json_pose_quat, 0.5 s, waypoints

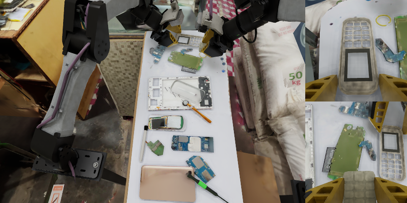R 413 -10 78, 12 62 -78, 99 -4 12, 36. L 497 91 30, -6 -77 -63, -99 14 -8, 50. Camera -55 58 552, 45 14 -88, 15 -99 -8
{"right": {"position": [0.413, -0.010, 0.078], "rotation": [0.186, -0.668, -0.666, -0.276], "gripper": 0.036}, "left": {"position": [0.497, 0.091, 0.030], "rotation": [0.298, 0.578, -0.694, 0.308], "gripper": 0.050}}

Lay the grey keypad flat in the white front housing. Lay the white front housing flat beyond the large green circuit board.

{"right": {"position": [0.481, 0.022, 0.067], "rotation": [0.202, -0.696, -0.626, -0.290], "gripper": 0.032}, "left": {"position": [0.499, 0.092, 0.026], "rotation": [0.297, 0.581, -0.693, 0.308], "gripper": 0.045}}
